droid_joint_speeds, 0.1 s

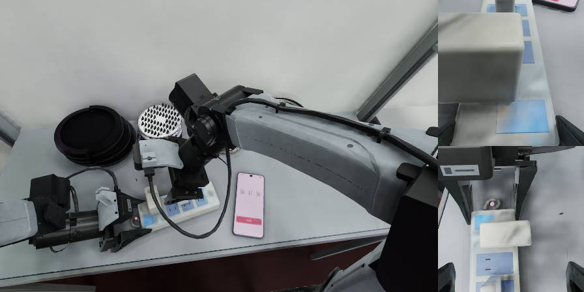R joints 34 101 75 -46 -35 -62, 260 62 121, -12 60 -79, 98 20 0, 85. L joints 12 95 27 -21 61 87, 221 128 26, 19 -85 -49, -97 -24 3, 67. Camera 59 1 561, 53 -12 -84, -12 -99 6

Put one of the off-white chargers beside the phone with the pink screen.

[0.01, 0.00, 0.02, -0.04, 0.03, 0.01, 0.14, 0.00, 0.00, 0.00, 0.00, 0.00, 0.00, 0.73]
